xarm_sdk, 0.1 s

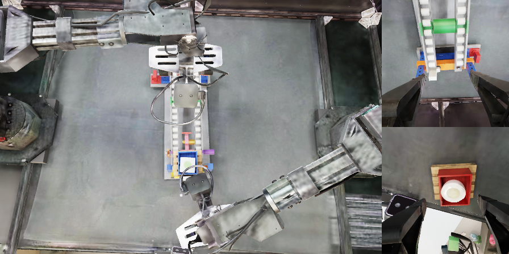R -240 -65 65, -2 2 -100, 39 -92 -3, 70. L 114 5 181, 12 2 -99, -7 100 1, 61. Camera -209 -11 784, 29 0 -96, 3 -100 1
right.set_servo_cartesian([-240.0, -65.0, 65.2, -178.5, 0.3, 23.0])
right.set_gripper_position(806)
left.set_servo_cartesian([113.5, 4.6, 180.7, 179.4, 7.1, -176.1])
left.set_gripper_position(707)

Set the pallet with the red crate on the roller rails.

right.set_servo_cartesian([-237.3, -70.1, 44.6, -180.4, 0.1, 23.1])
left.set_servo_cartesian([113.6, 4.6, 180.5, 179.4, 7.2, -176.1])
left.set_gripper_position(721)
